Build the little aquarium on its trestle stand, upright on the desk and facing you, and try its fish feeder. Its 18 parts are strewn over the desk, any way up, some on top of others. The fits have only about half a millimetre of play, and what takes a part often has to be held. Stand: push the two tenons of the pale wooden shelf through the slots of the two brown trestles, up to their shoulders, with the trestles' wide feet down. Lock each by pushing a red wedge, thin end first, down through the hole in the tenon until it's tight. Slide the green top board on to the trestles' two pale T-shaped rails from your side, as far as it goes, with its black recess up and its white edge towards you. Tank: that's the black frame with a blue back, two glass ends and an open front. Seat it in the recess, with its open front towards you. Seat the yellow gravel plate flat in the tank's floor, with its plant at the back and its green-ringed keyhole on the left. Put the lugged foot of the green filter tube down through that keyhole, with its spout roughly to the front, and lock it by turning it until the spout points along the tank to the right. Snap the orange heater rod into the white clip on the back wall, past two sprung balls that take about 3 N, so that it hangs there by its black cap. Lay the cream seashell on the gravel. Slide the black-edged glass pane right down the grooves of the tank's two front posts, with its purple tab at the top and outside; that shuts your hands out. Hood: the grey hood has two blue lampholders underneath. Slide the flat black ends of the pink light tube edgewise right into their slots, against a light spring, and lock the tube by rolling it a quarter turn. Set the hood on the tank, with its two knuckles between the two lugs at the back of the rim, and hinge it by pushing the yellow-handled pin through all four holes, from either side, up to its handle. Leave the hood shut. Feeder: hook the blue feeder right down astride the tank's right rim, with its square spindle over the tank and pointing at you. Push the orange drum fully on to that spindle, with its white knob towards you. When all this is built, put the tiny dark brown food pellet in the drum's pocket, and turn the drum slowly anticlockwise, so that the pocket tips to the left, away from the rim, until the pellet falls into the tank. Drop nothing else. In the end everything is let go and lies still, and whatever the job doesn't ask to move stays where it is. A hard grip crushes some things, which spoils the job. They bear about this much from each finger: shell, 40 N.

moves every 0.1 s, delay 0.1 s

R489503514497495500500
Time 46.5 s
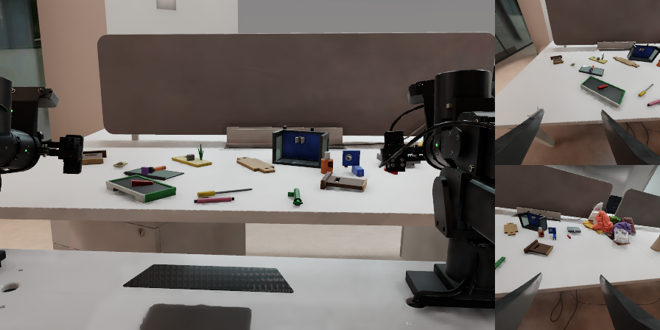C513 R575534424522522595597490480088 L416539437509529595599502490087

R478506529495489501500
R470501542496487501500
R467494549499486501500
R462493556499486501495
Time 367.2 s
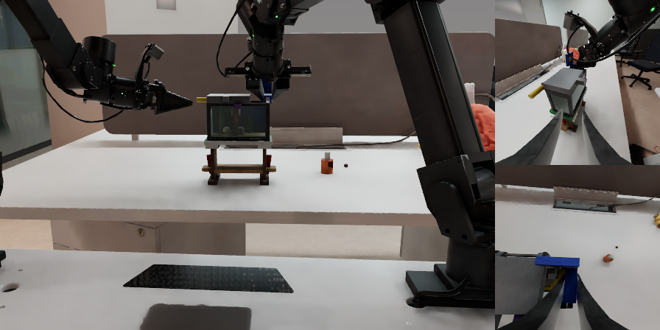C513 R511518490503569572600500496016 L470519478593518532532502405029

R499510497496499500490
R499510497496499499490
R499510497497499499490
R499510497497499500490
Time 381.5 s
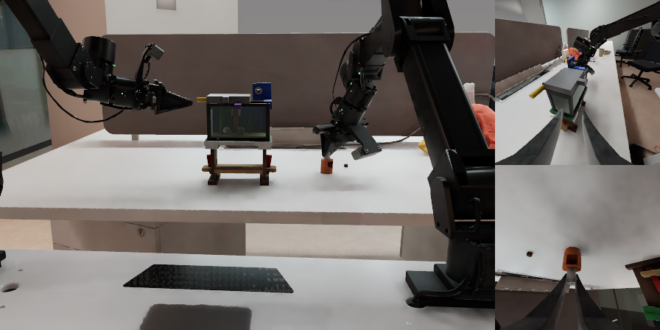C513 R547554505470587540419500441013 L470519478593518532532502405029

R500465497504497497490
R498444494510491492490
R496427490514485488490
R495416484516480484490
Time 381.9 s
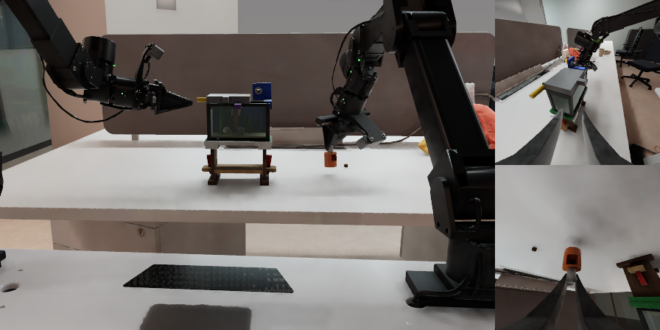C513 R548542500475589539425508434013 L470519478593518532532502405029

R496416480516478481490
R493420474518473476490
R488422470519468472490
R479435468520462468490
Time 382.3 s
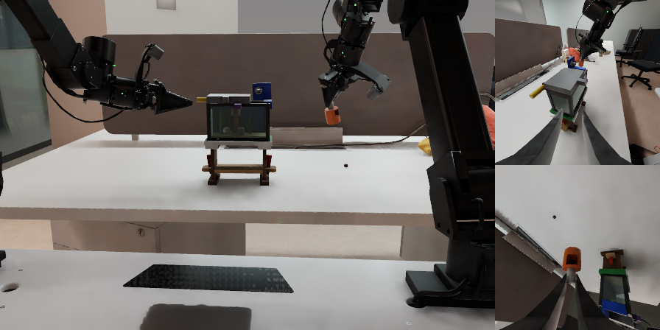C513 R544516490485587547456537418013 L470519478593518532532502405029

R474447467520459464490
R469462469521457463490
R467470472522457463490
R466477476523458462490
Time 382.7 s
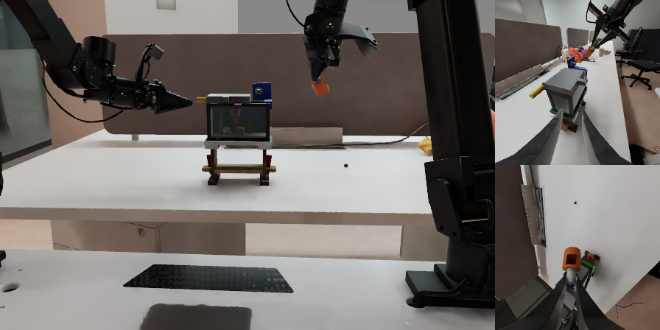C513 R532506476494582557525556421013 L470519478593518532532502405029

R465480479524459462490
R465485485524460462490
R465488489524462461490
R468495500523469463490
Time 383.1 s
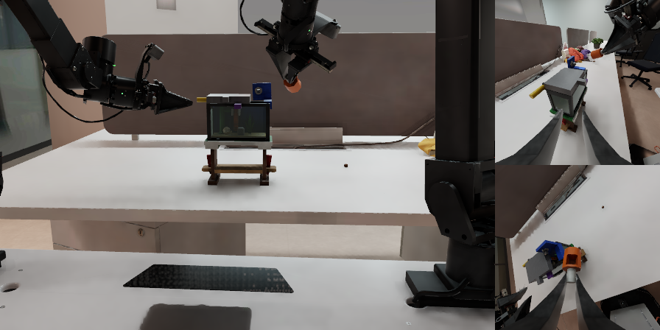C513 R517508467497571570583541463013 L470519478593518532532502405029

R473499508522474465490
R478501515520481470490
R482502519517486474490
R487497520514492482490
